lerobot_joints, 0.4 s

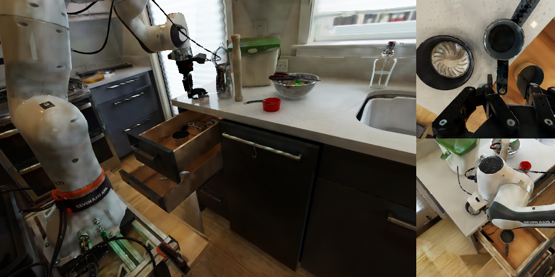R joints 0 19 18 -109 -9 127 -106, 594 174 47, 0 -3 -100, -78 -62 2, 40. Camera -64 -567 365, 61 61 -51, 65 -75 -13
{"j1.pos": 0.1, "j2.pos": 18.8, "j3.pos": 18.2, "j4.pos": -108.8, "j5.pos": -9.2, "j6.pos": 127.0, "j7.pos": -105.9, "grip.pos": 46}

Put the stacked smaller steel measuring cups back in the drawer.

{"j1.pos": 0.1, "j2.pos": 19.2, "j3.pos": 18.0, "j4.pos": -110.9, "j5.pos": -10.0, "j6.pos": 131.0, "j7.pos": -105.3, "grip.pos": 46}
